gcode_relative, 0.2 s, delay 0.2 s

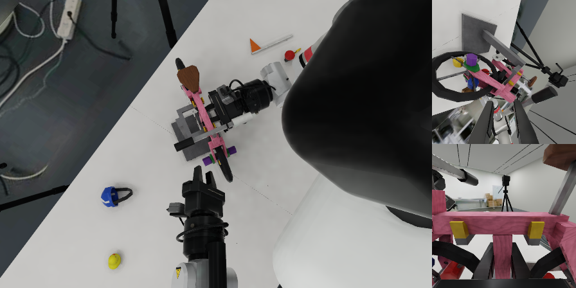R 325 -35 171, 53 85 0, 85 -53 0, 22. L 232 94 236, 59 -65 -48, 71 13 70, 31. Camera 187 109 928, 9 -13 -99, -82 -57 0

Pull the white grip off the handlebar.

T1 G91 G1 X0.0 Y0.0 Z0.0 A0.0 B0.0 C0.0 S0.0
T2 G91 G1 X-1.0 Y-11.2 Z11.4 A3.0 B5.2 C-0.7 S31.6
